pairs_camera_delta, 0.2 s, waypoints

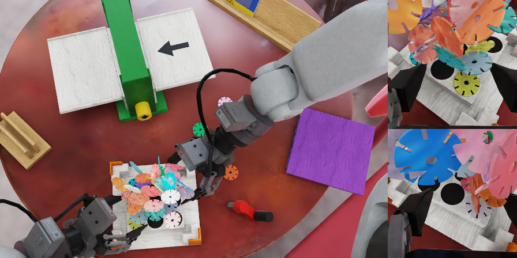R -38 116 949, -63 62 47, -51 -79 35, 74. L -119 164 928, 62 -21 75, 62 72 -31, 73. Camera 971, 0 -41 -91

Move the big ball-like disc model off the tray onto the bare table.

R: position x=+0 y=-5 z=-15 rotation rx=-0.3 ry=+0.0 rz=+0.2 grip=-1 | L: position x=+2 y=-6 z=-16 rotation rx=+0.0 ry=+0.3 rz=+0.0 grip=+1
